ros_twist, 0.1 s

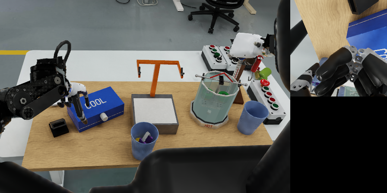R 581 -284 208, 18 -17 -97, 69 72 0, 13, tips -46 130 177, -52 169 195, -54 128 145, -73 134 134, -93 140 125. L 430 248 127, -18 -50 -85, 98 -4 -19, 75, tips 33 92 188, 34 196 197, 41 122 149, 63 127 142, 84 130 134. Camera -116 200 742, 70 -16 -70, -12 -99 10

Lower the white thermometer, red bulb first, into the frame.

right_twist: {linear: {x: 0.000, y: 0.000, z: 0.000}, angular: {x: 0.00, y: 0.00, z: 0.00}}
right_gripper: {position: 0.000}
right_thumb: {thumb_x: 0.000, thumb_y: 0.000, thumb_z: 0.000}
right_index: {index_x: 0.000, index_y: 0.000, index_z: 0.000}
right_middle: {middle_x: 0.000, middle_y: 0.000, middle_z: 0.000}
right_ring: {ring_x: 0.000, ring_y: 0.000, ring_z: 0.000}
right_little: {little_x: 0.000, little_y: 0.000, little_z: 0.000}
left_twist: {linear: {x: 0.000, y: 0.000, z: 0.000}, angular: {x: 0.00, y: 0.00, z: 0.00}}
left_gripper: {position: 0.079}
left_thumb: {thumb_x: 0.000, thumb_y: 0.000, thumb_z: 0.000}
left_index: {index_x: 0.000, index_y: 0.000, index_z: 0.000}
left_middle: {middle_x: 0.000, middle_y: 0.000, middle_z: 0.000}
left_ring: {ring_x: 0.000, ring_y: 0.000, ring_z: 0.000}
left_little: {little_x: 0.000, little_y: 0.000, little_z: 0.000}
